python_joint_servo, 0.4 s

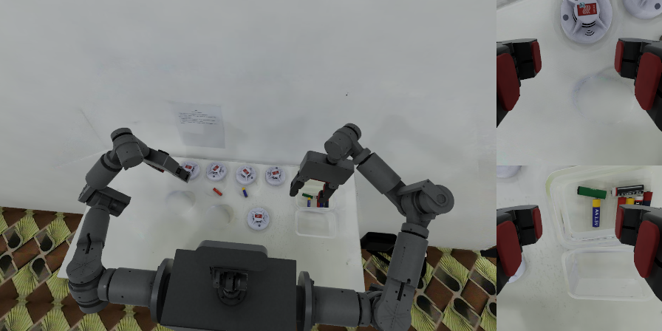R joints 17 73 5 -65 -75 -100 -124, 482 -261 83, 1 12 -99, -10 -99 -12, 106. L joints -153 -72 129 -105 -54 120 -38, 526 333 98, 28 -12 -95, -38 -93 1, 106. Camera -135 -40 1271, 53 4 -85, 9 -100 1
right.servo_j([0.290, 1.272, 0.084, -1.142, -1.314, -1.737, -2.160])
right.gripper.move(0.106)
left.servo_j([-2.668, -1.252, 2.253, -1.836, -0.950, 2.099, -0.669])
left.gripper.move(0.106)

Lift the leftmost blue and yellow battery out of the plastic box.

right.servo_j([0.295, 1.291, 0.071, -1.133, -1.329, -1.755, -2.156])
